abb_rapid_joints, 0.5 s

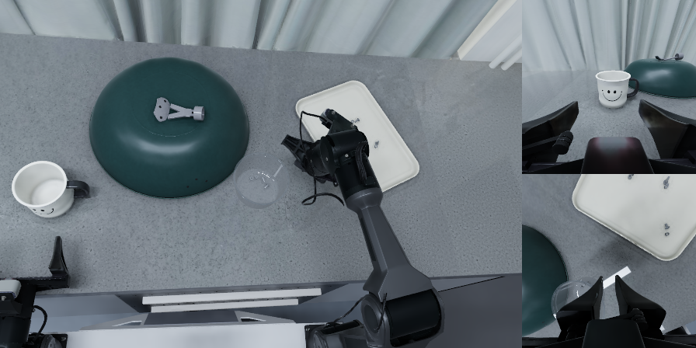R joints 12 88 -80 -5 68 47, 346 -238 98, 30 -3 -95, -53 -84 -14, 19. L joints 2 -2 3 -4 10 4, 184 300 69, 99 3 -12, 3 -100 -2, 100. Camera -4 4 847, 40 -17 -90, -4 -99 16
T_ROB_R: MoveAbsJ [11.5,88.0,-79.6,-5.0,68.1,46.6], vmax, fine, tool0;
T_ROB_R: g_MoveTo 18.5;
T_ROB_L: MoveAbsJ [1.8,-2.4,2.8,-3.7,10.1,4.0], vmax, fine, tool0;
T_ROB_L: g_MoveTo 99.8;

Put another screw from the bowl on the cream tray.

T_ROB_R: MoveAbsJ [23.1,89.1,-81.7,-8.3,69.2,66.3], vmax, fine, tool0;
T_ROB_R: g_MoveTo 19.3;
